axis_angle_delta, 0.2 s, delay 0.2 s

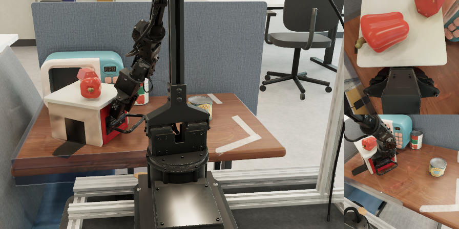R 271 98 72, 24 40 -88, 88 -48 2, 45. Camera -523 65 379, 92 -10 -38, -11 -99 0

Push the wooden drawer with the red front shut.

position: 0.1 0.4 -0.2; rotation: -0.24 0.20 0.95 0.4; gripper: 4.5
